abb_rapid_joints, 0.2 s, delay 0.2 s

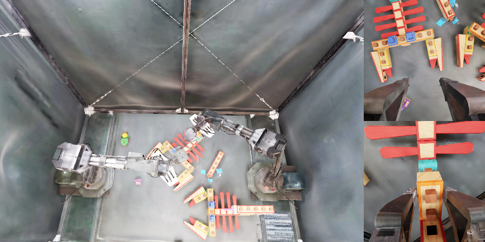R joints -35 19 -1 3 71 -79, 246 -101 110, -3 3 -100, 73 68 0, 30. L joints -6 2 -5 13 80 -41, 2 55 255, 19 -25 -95, -83 -56 -2, 46. Camera -220 17 1235, 43 -1 -90, 2 -100 2
T_ROB_R: MoveAbsJ [-34.8,18.7,-1.1,3.0,70.9,-79.1], vmax, fine, tool0;
T_ROB_R: g_MoveTo 30.3;
T_ROB_L: MoveAbsJ [-5.7,2.5,-5.3,13.1,79.7,-41.2], vmax, fine, tool0;
T_ROB_L: g_MoveTo 46.1;

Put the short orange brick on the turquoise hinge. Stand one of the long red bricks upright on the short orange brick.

T_ROB_R: MoveAbsJ [-34.3,19.2,-0.6,3.0,69.7,-79.3], vmax, fine, tool0;
T_ROB_R: g_MoveTo 0.0;
T_ROB_L: MoveAbsJ [-5.9,2.6,-4.9,13.1,79.6,-41.3], vmax, fine, tool0;
T_ROB_L: g_MoveTo 47.1;
